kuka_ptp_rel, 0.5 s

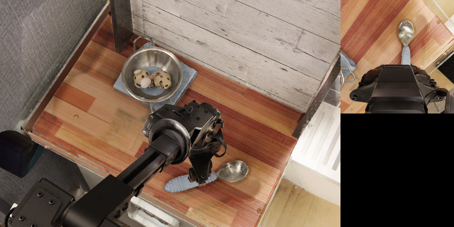R joints -4 5 36 4 49 40, 264 -29 63, 0 0 -100, -74 -67 0, 43. Camera 26 -118 864, 33 18 -93, 47 -88 0

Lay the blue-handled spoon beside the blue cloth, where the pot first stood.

PTP_REL {A1 -2.32, A2 0.31, A3 2.88, A4 0.16, A5 -3.48, A6 -3.35}
GRIP(43.2)
